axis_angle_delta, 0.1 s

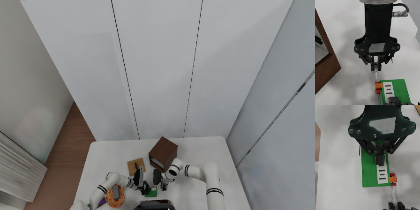R 320 -45 46, 1 24 -97, 100 -1 0, 9. L 299 44 61, -1 -62 -78, -100 2 0, 0. Camera -48 -35 1271, 69 -1 -72, -4 -100 -3

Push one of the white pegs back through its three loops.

right position: 0.0 0.6 0.0; rotation: 0.71 -0.39 -0.59 0.1; gripper: 0.0
left position: -0.1 0.2 -0.3; rotation: 0.93 0.35 -0.03 0.5
